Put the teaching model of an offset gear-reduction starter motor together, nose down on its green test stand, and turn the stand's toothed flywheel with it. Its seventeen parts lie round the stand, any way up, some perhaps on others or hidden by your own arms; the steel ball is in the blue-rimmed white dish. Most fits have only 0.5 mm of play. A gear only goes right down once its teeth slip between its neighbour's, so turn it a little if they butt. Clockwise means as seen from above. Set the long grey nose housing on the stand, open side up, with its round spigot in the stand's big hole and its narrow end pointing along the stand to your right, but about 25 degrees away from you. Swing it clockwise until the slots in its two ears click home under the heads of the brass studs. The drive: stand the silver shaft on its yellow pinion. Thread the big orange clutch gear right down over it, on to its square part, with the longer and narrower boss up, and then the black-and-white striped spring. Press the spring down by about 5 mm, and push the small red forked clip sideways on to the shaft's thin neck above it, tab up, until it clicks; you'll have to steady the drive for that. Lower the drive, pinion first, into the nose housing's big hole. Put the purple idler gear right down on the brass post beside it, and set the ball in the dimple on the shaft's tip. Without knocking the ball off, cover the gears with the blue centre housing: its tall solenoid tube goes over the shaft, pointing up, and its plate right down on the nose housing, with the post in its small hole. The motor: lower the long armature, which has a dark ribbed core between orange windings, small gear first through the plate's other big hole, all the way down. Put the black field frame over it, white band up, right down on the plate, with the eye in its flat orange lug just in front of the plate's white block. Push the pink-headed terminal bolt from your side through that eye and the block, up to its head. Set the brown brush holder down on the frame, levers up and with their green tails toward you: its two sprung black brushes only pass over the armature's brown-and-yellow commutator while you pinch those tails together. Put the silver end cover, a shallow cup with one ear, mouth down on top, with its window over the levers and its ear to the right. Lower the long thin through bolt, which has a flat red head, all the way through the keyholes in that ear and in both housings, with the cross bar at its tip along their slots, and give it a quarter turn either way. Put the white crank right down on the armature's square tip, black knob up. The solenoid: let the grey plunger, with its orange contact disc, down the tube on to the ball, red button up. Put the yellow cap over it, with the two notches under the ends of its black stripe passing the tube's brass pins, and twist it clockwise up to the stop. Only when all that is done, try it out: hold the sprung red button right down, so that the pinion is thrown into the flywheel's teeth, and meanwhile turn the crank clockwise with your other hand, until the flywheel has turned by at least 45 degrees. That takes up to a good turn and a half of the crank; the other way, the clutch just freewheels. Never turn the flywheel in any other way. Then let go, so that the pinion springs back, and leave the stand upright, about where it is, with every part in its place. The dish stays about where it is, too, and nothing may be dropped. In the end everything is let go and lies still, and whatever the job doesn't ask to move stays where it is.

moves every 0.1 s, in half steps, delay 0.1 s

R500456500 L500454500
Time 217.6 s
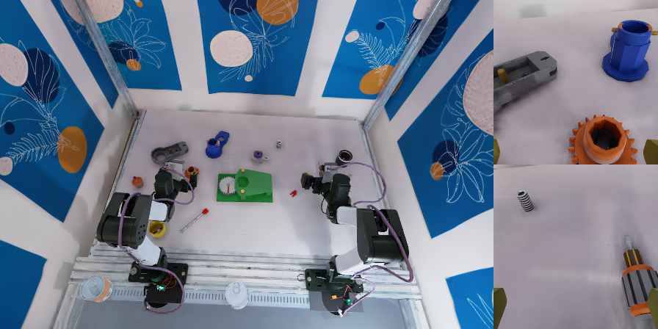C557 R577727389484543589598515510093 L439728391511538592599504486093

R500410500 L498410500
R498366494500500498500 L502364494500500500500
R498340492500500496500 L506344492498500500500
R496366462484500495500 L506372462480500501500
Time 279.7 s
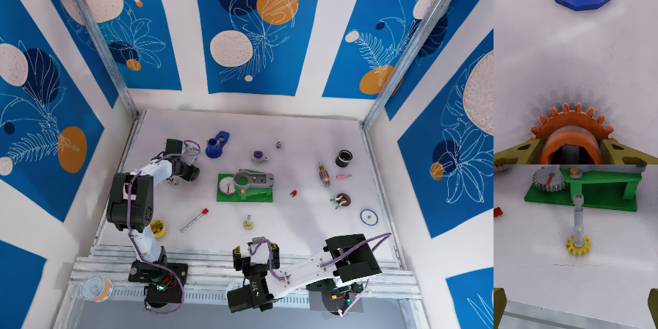C557 R511721311487549586599500514093 L447738396522587545589501454035

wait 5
L501478486494502500490
L503460474488504501490
L522432461492518500490
L540406462500532500490
L558404457506544500490
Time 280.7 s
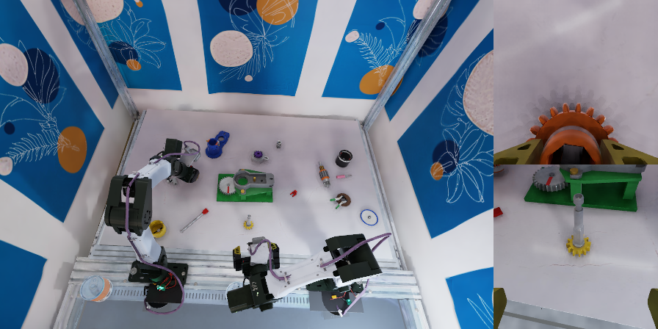C557 R511721311487549586599500514093 L448733391522589540587500451035

L568418449504550498490
L560446451500544496490
L559456443496544496490
L561454441498546494490
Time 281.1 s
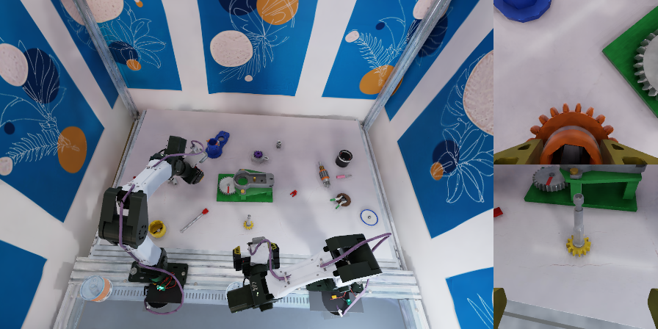C557 R511721311487549586599500514093 L456725384529589536576502435035

L558454447500542494490
L561450443500544494490
L563452439500546494490
L557456443498542494490
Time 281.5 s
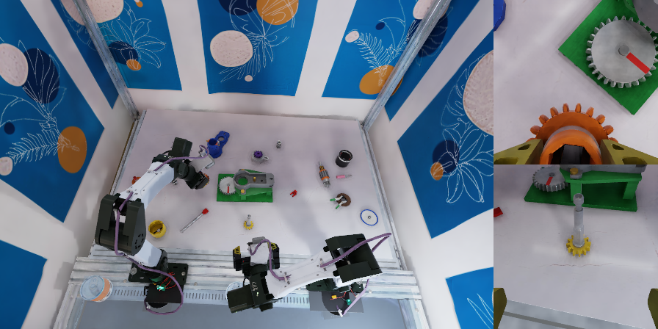C557 R511721311487549586599500514093 L463721377534589531565502424035

L559450441500544492490
L561448439500546492490
L556450447500542492490
L559446441500544492490
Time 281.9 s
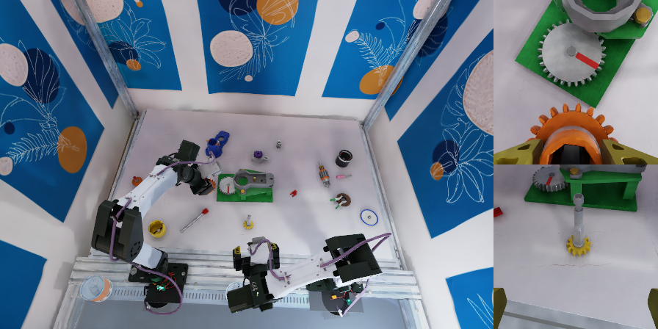C557 R511721311487549586599500514093 L471718368539589523549501413035

L561446437498546492490
L555450441498542492490
L557448439498544492490
L557446435498544494490
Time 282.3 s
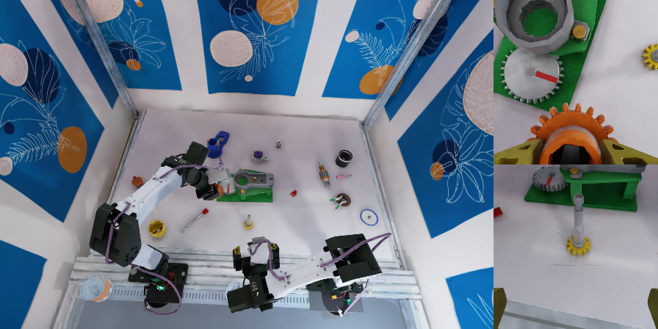C557 R511721311487549586599500514093 L479714359543589515531501405035

L553450440498540494490
L551450442498538492490
L546452446496536492490
L548450446496536492490
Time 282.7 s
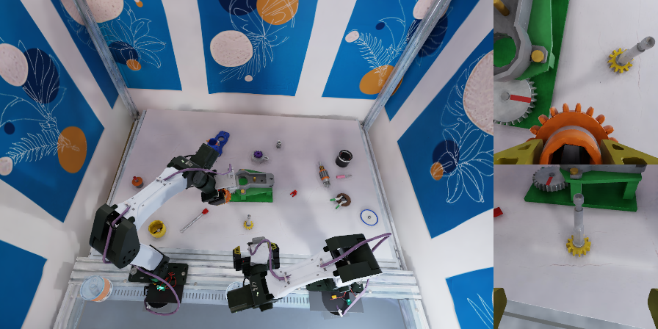C557 R511721311487549586599500514093 L486710353544589508516502401035

L548452450498534490490
L538462454496530492490
L530474459494526494490
L528478465494524494490
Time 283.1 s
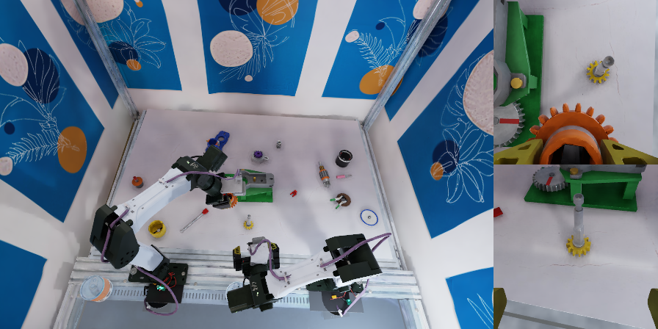C557 R511721311487549586599500514093 L492706347546589504502503400035

L529480469494522494490
L527482471494520494490
L525484473494518494490
L525488475492518494490
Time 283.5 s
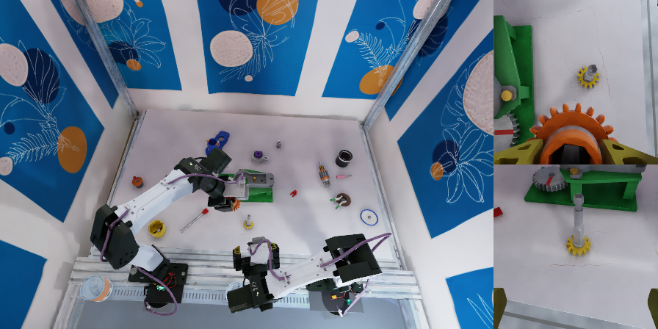C557 R511721311487549586599500514093 L494705344546589501495504400035

L525488475492518494490
L523488479492516494490
L519488483492514494490
L515488485492512494490
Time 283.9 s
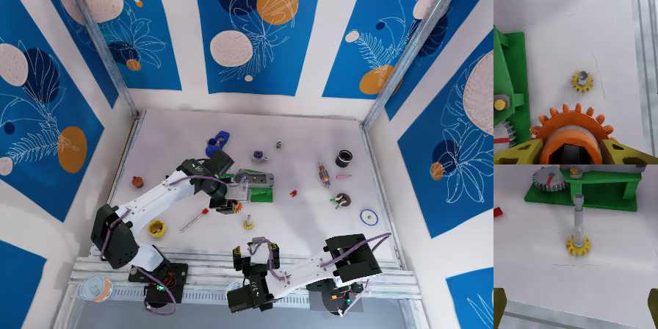C557 R511721311487549586599500514093 L496705342547588499491504400035

L513488487492510494490
L513488487492510496490
L514488489492510496490
L512490489494508496490
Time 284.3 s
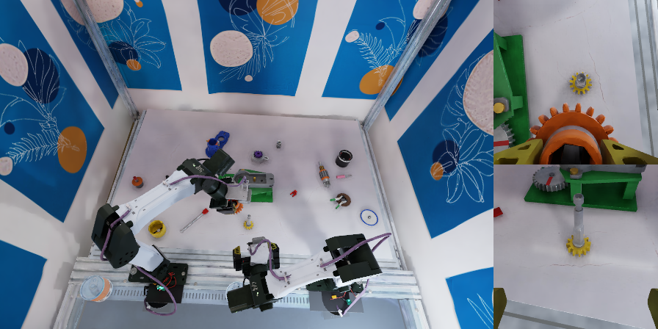C557 R511721311487549586599500514093 L497704342547588498490503401035

L506496490494506498490
L502500492
L500500496
hold
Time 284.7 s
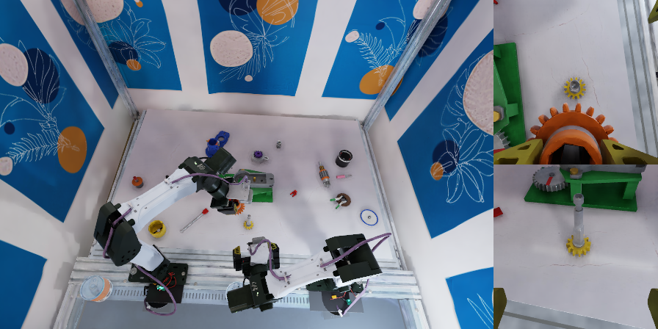C557 R511721311487549586599500514093 L498704340548587493486500401035

hold
hold
hold
L522502499
L542506496
